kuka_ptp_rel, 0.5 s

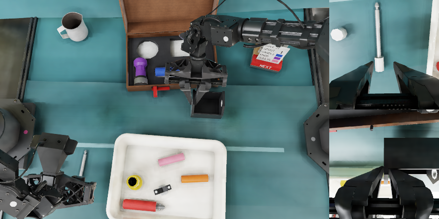R joints -27 25 5 29 74 53, 96 -67 68, -50 3 -86, -4 -100 -1, 6. L joints -36 -3 39 13 59 -128, -127 227 74, 20 -6 -98, -11 -99 4, 30. Camera -159 -11 792, 30 3 -95, 2 -100 -2

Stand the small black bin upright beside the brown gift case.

R: GRIP(0.0)
L: PTP_REL {A1 0.04, A2 -0.02, A3 0.05, A4 0.19, A5 0.14, A6 0.03}
L: GRIP(28.1)
